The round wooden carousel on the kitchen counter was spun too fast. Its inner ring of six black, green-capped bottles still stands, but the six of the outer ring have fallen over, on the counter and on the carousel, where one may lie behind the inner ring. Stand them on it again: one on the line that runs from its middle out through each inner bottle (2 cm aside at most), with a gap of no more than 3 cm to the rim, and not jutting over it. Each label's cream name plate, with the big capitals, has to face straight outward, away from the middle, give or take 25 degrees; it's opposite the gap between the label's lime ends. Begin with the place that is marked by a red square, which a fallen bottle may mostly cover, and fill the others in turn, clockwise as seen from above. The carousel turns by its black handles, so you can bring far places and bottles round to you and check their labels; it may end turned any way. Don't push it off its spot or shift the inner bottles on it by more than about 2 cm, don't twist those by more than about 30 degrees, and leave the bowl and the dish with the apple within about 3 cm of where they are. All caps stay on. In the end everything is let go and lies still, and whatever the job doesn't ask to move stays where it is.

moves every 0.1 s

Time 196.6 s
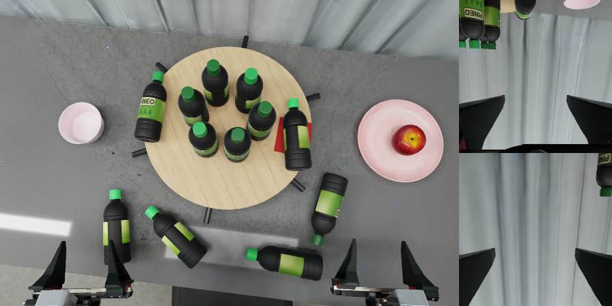C579 R565639236503509600400501503086 L435637236496507600400506496086

R498505502496499499462
R496511505492499498462
R493520509483496494475
R492522512477495490494
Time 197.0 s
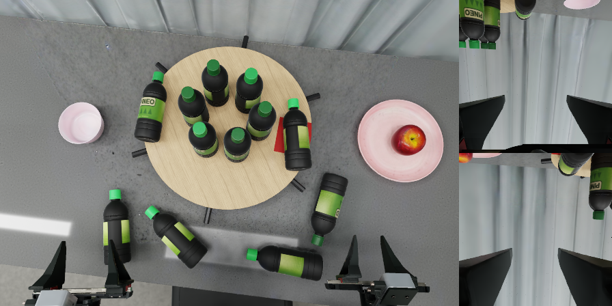C579 R563647238501527596400505500049 L435637236496507600400506496086

R490526514473491486500
R489531516471489484500
R487537518471486483500
R485540520471484482500
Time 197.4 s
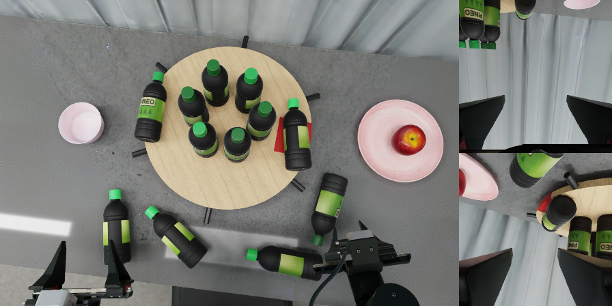C579 R558661243497563578405521479049 L435637236496507600400506496086

R483542523473481482500
R481544526474480483500
R479549528476478483500
R477552530478477484500
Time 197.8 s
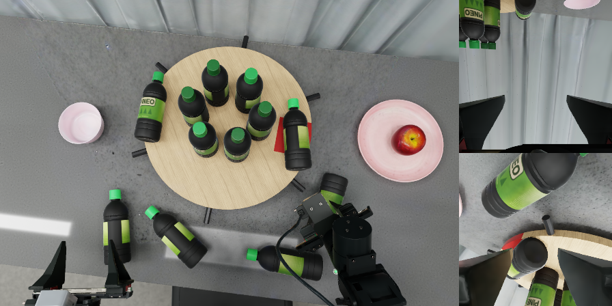C579 R550680251497586551420529447049 L435637236496507600400506496086

R481553530484479484500
R485553529488481485500
R493544524495488490500 L501504501497501503471
R498533520499495496500 L502509502493501507471
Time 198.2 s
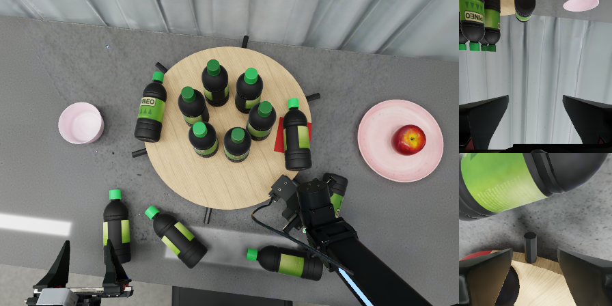C579 R545699260503592538437531429049 L435639236497510599400504496068

R501523515 L503516504485504517483
R501518513 L503520505479507525500
R500511509501499500471 L504525506475512531500
R500506505501499500471 L506527505473517533500
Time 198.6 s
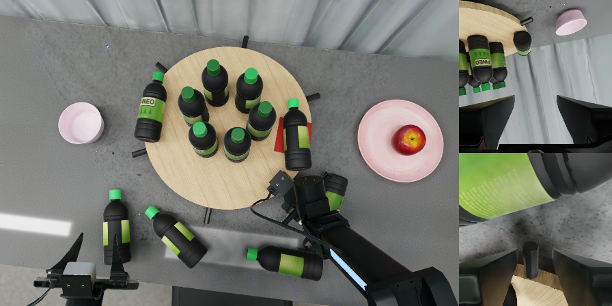C579 R545704263503592539438532429029 L436648238500538592403476510058

R497502500501501500483 L506527505473522533500
R493502496500503501500 L506527505473525533500
R485503486499509501500 L507528504474530531500
R476504477498513502500 L507529504475533528500
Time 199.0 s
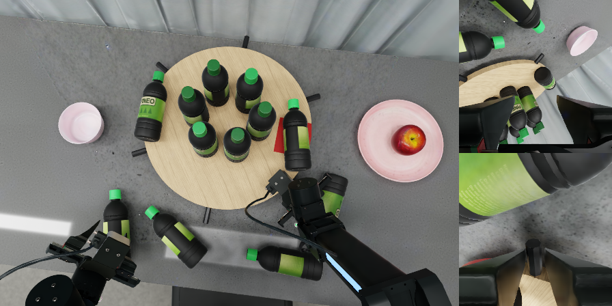C579 R544704262509590542433537436020 L438658240505571571427455551058

R464506469497516503500 L508529504476537525500
R457507466496518504500 L508530504476539522500
R459507470496517505500 L508531503476542518500
R465506476496515506500 L508532503476544515500
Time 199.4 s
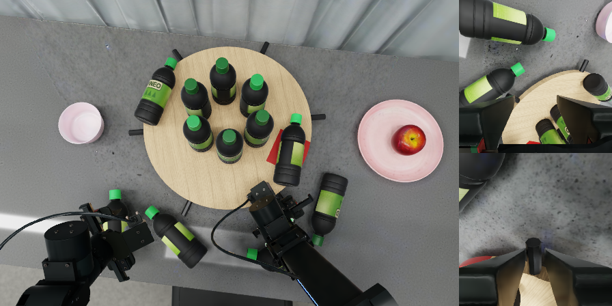C579 R532703252518590540421537450020 L440670242511591540472465589058

R476506485497511505500 L509533502477547511500
R484506489497508503500 L509533502478548507500
R489498490497504502500 L509534501479549502500
R489490487497501503500 L509535501480549499500
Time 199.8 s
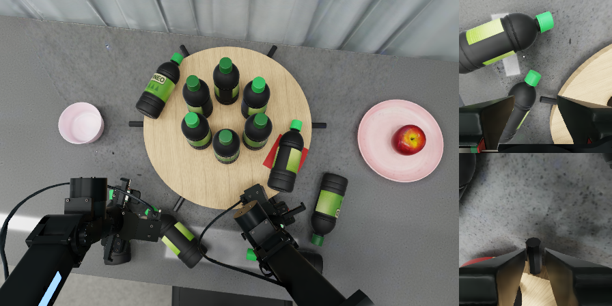C579 R528702249520590538417536458020 L442682246516598506530489595058

R494473488495505506500 L508532499483542496500
R500461492494511508500 L507528497486535495500
R516452509493520512538 L507520496490524495500
R525450522492525517538 L506515494492516496500
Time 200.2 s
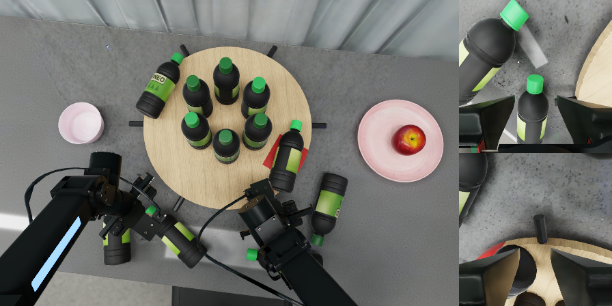C579 R528686251512595530407521470043 L443691248519597486563499578058

R529455536490527521525 L504507493494509497500
R524461542490526523506 L503503492495504498500
R521478549488524524500 L502501492496501498500
R518493554488522525500 L502501492496501499500
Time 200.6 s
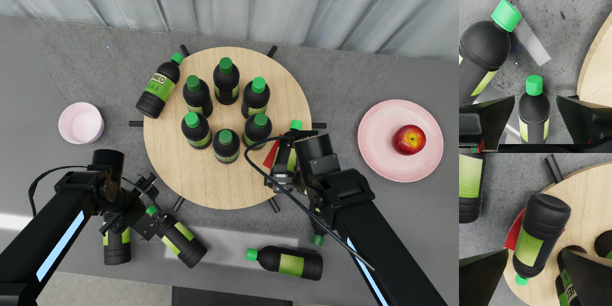C579 R537673271492598519400491503058 L444692248519597484567499574058

R517513556488518525500 L502502492496501499500
R516524556490515523500 L502502492496501499500
R515528549492510519500 L502501494
R513525542494507517500 L501500497
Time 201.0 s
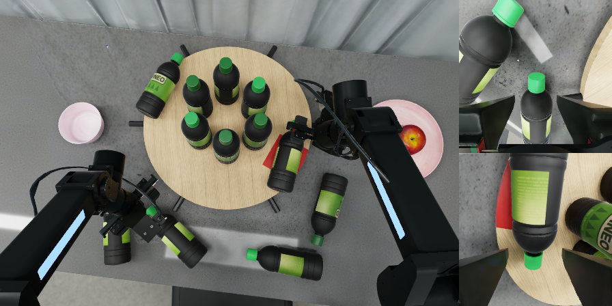C579 R543680293469594512409467524058 L444693247520596481567501574058

R509515528496504512500
R506508517497503509500
R502503507498501505500
R499504501
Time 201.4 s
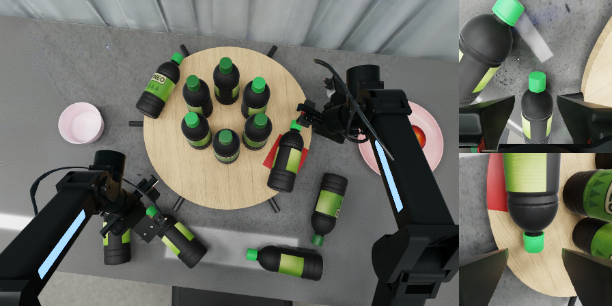C579 R545682300460591511413459528058 L444693247520596481567501574058

R498505498
R499504499
R499504499
R499505499
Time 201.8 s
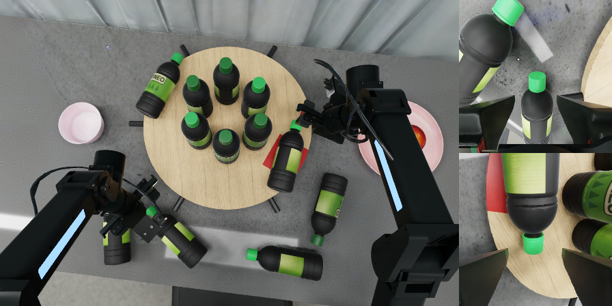C579 R545682300460591511414459528058 L444693247520596481567501574058

R500504499
hold
hold
hold
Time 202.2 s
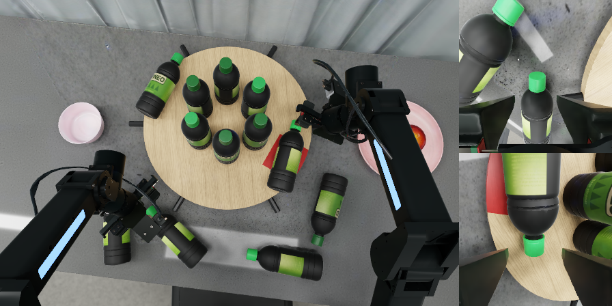C579 R545683300460591510414459528058 L444693247520596481567501574058

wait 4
R498506502
R496512505500499500500
R491523507
R487529509501498499500
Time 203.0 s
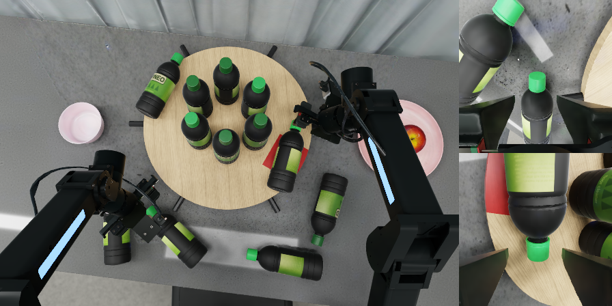C579 R544689301460591509413459528058 L444693247520596481567501574058

R488525507
R491517505
R496508504501501500465
R500505502500501500465
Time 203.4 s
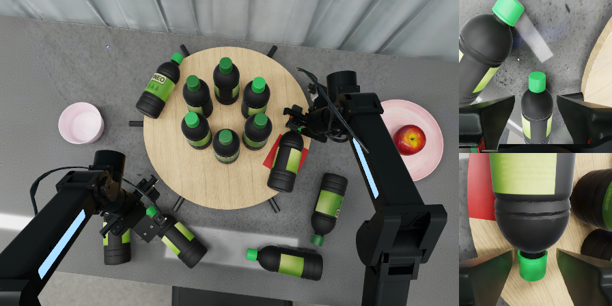C579 R540695302459591509413459526038 L444693247520596481567501574058

R501503501500501499477
R500501501500501499493
R503493500501501499493
R506484498501501499493
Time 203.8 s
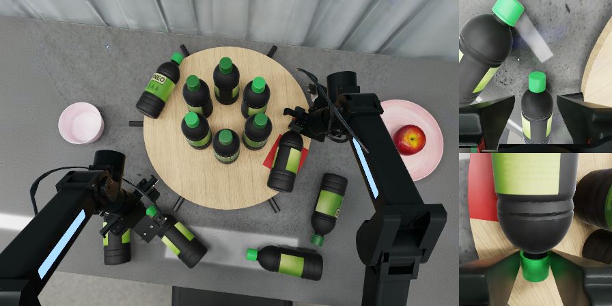C579 R540695302460591509413459526030 L444693247520596481567501574058

R514463489499501500490
R520443483498500500490
R514433478496500493490
R503434478495500486490
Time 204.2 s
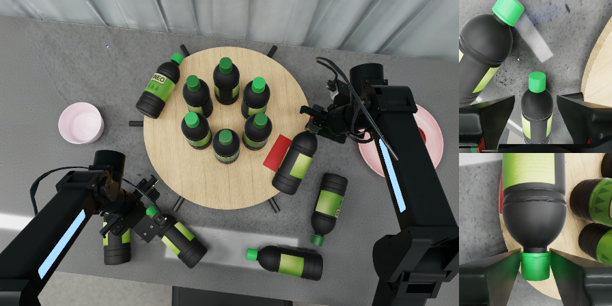C579 R548678297467594506410467528030 L444693247520596481567501574058

R486444481500501478490
R474452483505503474490
R474463486514505474490
R479469489521505476490
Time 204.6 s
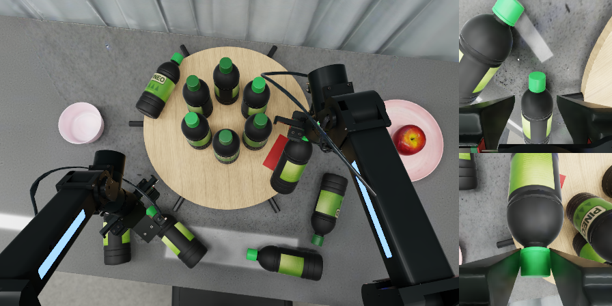C579 R539664289498599515403495525029 L444693247520596481567501574058

R488471492529505482490
R496470496536504485490
R499469498538503488490
R498467500538503489490
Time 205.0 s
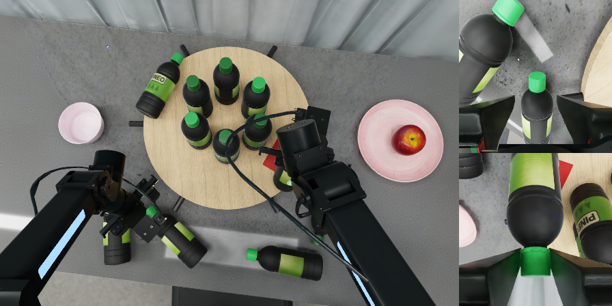C579 R536659281514587547403503524029 L444693247520596481567501574058

R499470505530512492490
R501471508522522494490
R506476512516536496490
R510481511511545497490
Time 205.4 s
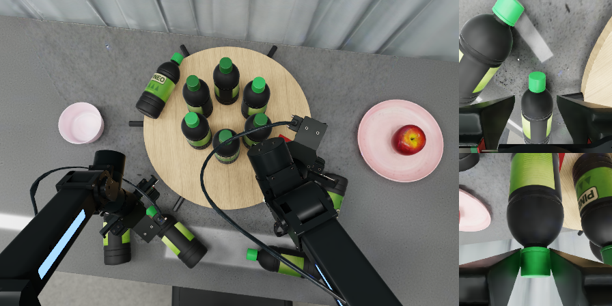C579 R534656282533577555413503549029 L444693247520596481567501574058

R513484509508548497490
R515485505507546496490
R515485501506535494490
R515484499506524493490
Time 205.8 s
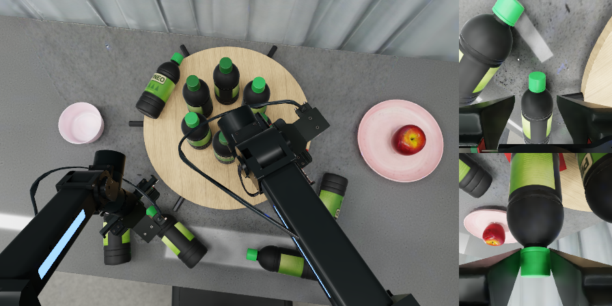C579 R535656285555577533445503584029 L444693247520596481567501574058

R513483499505512493490
R511483502506506493490
R510483503506502493490
R509484504506501493490
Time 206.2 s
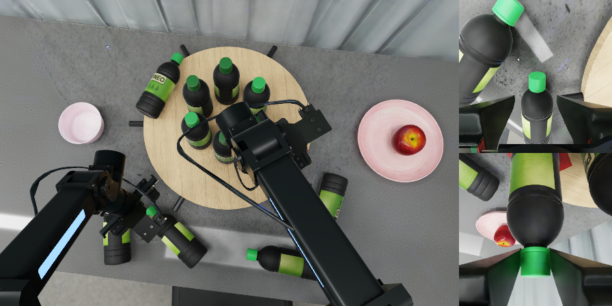C579 R535656284557577529451503587029 L444693247520596481567501574058

R509484504506501493490
R509483504505501493490
R508485504505500494490
R506488503504500495490
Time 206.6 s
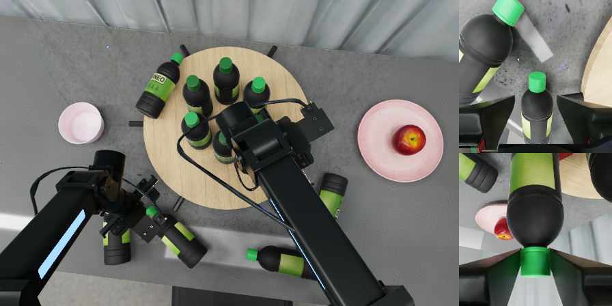C579 R537653285560573532452502588029 L444693247520596481567501574058

R503493502502500497490
R502498501
hold
hold
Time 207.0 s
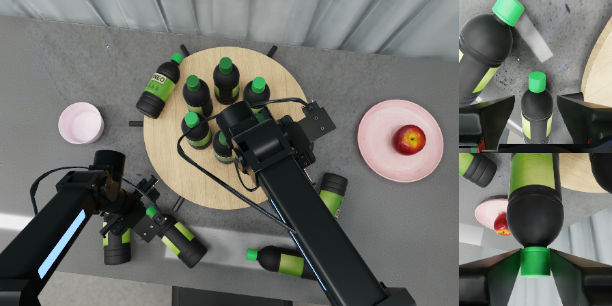C579 R538652285562572533452502588029 L444693247520596481567501574058

hold
R500503501500497500490
R500505502501493500490
R499506502501491500490
R498504504501490500490
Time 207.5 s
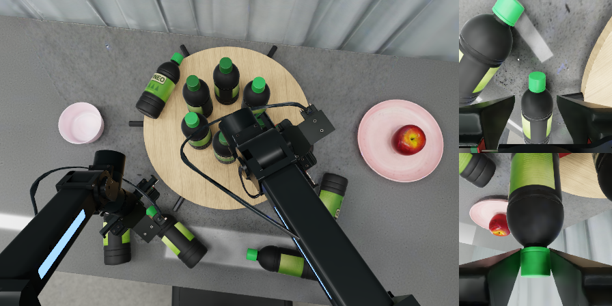C579 R538654285560571537445502584029 L444693247520596481567501574058

R498504505501490501490 L502507499
R498504505501490501490 L503513499
R499504505501493501490 L506524497
R498504505501495502490 L507531496
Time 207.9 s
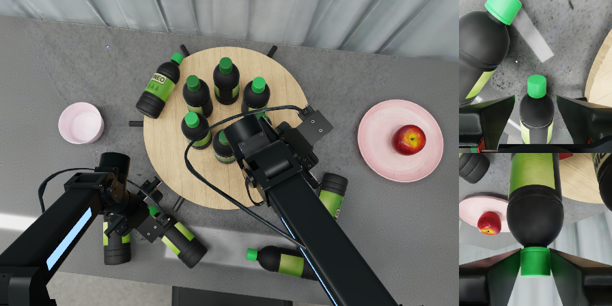C579 R538656286556571543437503578029 L445699246520596480568501574058

R497505503501497502490 L506527496
R497505502501498502490 L504519498
R497505502 L503510500502499500463
R497504503 L502505500501499500463
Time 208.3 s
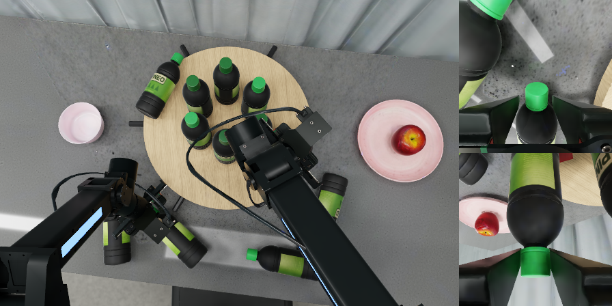C579 R538658286556571544436503577029 L447705245520596481567501574037

R497504503 L501502500501499500476
R497505502 L501501500500500500493
R498506501 L502493499498500498493
R498506502 L502485498496500496493
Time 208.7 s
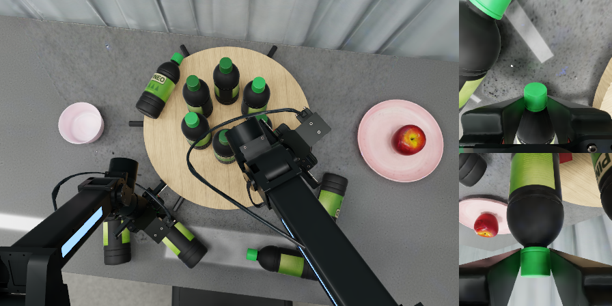C579 R538659286556571544436502577029 L447704245520596480567501574029

R497505502 L505467495490500489490
R497505502 L509451491484500482490
R498505502500499502530 L514441486479499477490
R498504502500499502530 L520438481476499474490
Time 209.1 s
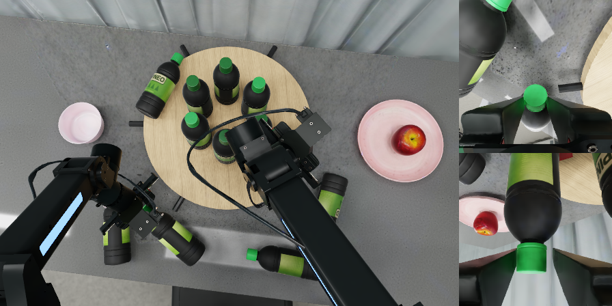C579 R539659286556569545436502577037 L447692245533589469567501574029

R490499497499499503521 L525440474479499478490
R483498491497499505500 L528440470484499483490
R476494481489492505500 L526449473498499498490
R470493473482485505500 L523458478509498509490
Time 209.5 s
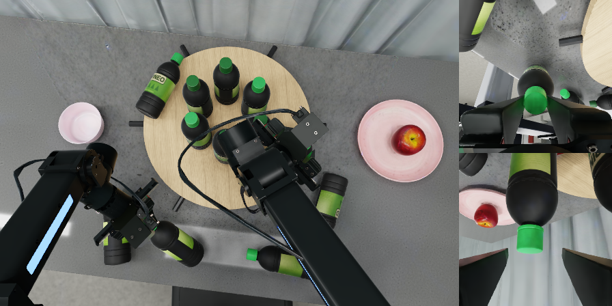C579 R536653285557567547435503576058 L453675238544579457569501573029

R471507464471473504500 L521469482517497516490
R472521457464464503500 L515477485520497520490
R475536452461457503500 L513481488522497521490
R476540451462454505500 L513482490522497521490
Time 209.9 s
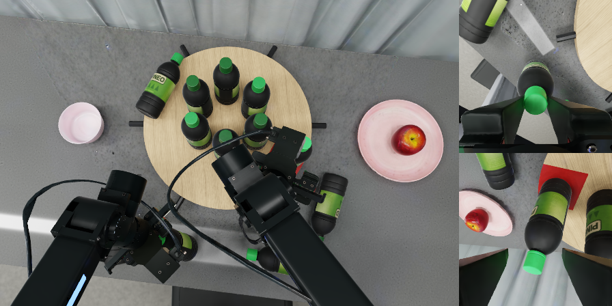C579 R529655269542582538411530534058 L460666232517597482569502572029

R476543453466451507500 L507482494519494518490
R476543454469450509500 L501482498516492514490
R475544453473448510500 L488478513509483508490
R474544452476447512500 L477473526505475504490
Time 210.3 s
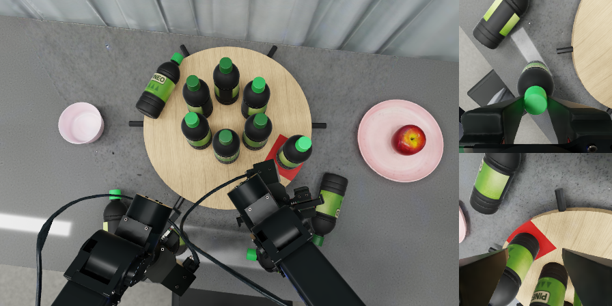C579 R527668252522594525410530469058 L459660232501600496559502581029

R473543451480447514500 L492470534503464501490
R473543451482447516500 L511472535503459501490
R472542450486448517500 L535478529502453499490
R471541448488449518500 L545481524501449498490
